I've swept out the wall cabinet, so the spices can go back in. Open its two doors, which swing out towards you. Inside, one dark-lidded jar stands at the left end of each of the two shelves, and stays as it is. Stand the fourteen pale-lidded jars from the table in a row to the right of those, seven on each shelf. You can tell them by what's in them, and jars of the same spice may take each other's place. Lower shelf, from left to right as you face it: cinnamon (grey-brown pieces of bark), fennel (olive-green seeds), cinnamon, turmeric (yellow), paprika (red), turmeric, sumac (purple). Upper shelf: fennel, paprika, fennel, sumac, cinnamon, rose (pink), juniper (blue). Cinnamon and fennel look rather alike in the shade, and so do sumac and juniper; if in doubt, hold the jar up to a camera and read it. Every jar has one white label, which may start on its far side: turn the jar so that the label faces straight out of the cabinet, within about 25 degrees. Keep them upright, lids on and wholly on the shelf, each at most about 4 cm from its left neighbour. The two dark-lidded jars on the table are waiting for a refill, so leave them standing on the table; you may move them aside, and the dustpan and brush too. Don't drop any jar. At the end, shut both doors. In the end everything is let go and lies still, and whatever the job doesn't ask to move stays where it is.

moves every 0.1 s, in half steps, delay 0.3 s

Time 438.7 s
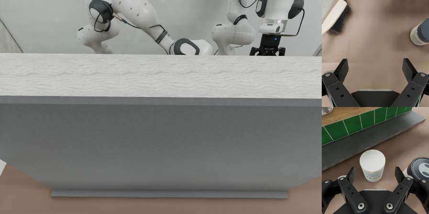C552 R516683380457560433416500555086e445600476 L623653419500589455400500499088e629604568

R512518498 L500496504
R508506496
R502496498
R500492500
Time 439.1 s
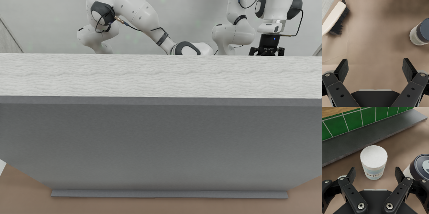C552 R518687380456560433416499554086e447602475 L622653420500588453400500501088e629606570

R498494502
R496496502
R496498504
R496498504
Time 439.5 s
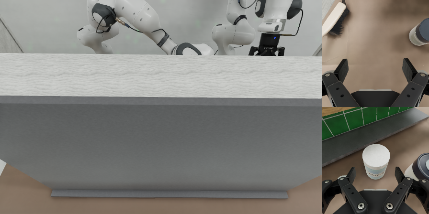C552 R519688380457560433416499554086e448603474 L622653420499588452400500501088e630607571

R496498504
R496498504
R496498504
R496498504
R496498504
R496498504
R496500504
R496502504
R498502502
hold
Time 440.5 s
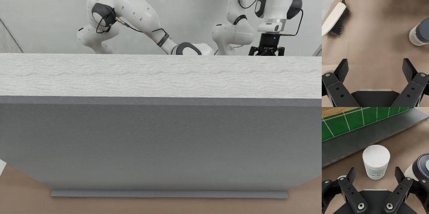C552 R519687380457560433416500554086e447603475 L622653420499588452400500501088e630607571

hold
hold
hold
hold
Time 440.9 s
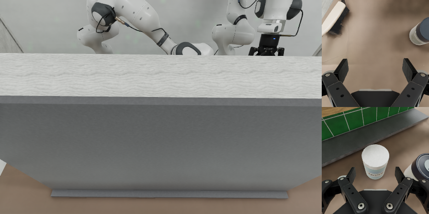C552 R519687380457560433415499553086e447602475 L622653420499588453400500501088e630606570

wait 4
R492512488
R484524474
R476536462
R474544454
R478546454
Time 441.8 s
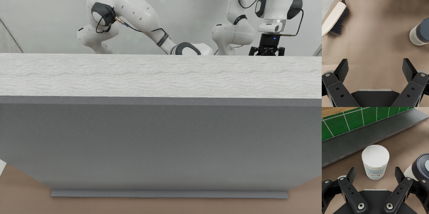C552 R518687379457560433416500554086e447602475 L622653420499588453400500501088e630606570

R486544456
R492540460
R494536464
R494534466
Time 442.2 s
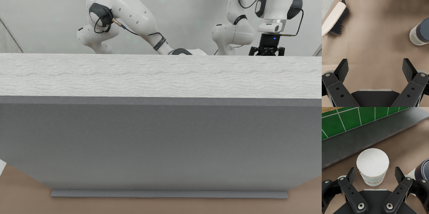C552 R513692374457561434416499554086e446603473 L622653420499588453400500501088e630606570

R494532468
R498524474
R504518482
R508512486
